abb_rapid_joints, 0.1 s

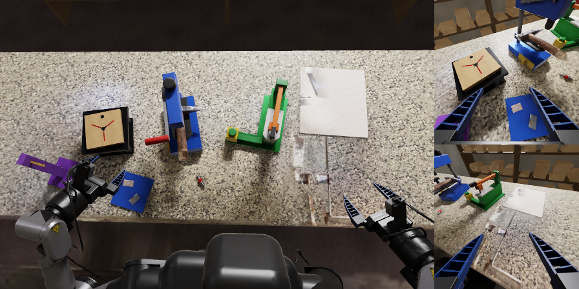R joints 58 -49 -67 -129 54 -55 43, 262 -406 167, 78 35 -51, 39 -92 -3, 102. L joints 18 51 56 -123 -87 -78 -65, 340 408 151, 74 -32 -58, -40 -91 -1, 102. Camera 147 1 1083, 28 5 -96, 2 -100 -4
T_ROB_R: MoveAbsJ [58.2,-48.8,-66.6,-128.7,54.5,-54.9,43.3], vmax, fine, tool0;
T_ROB_R: g_MoveTo 102.2;
T_ROB_L: MoveAbsJ [18.4,51.4,56.4,-123.4,-87.0,-77.9,-64.6], vmax, fine, tool0;
T_ROB_L: g_MoveTo 102.2;

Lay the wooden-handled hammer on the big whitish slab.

T_ROB_R: MoveAbsJ [52.2,-50.1,-60.3,-128.3,51.9,-51.6,42.5], vmax, fine, tool0;
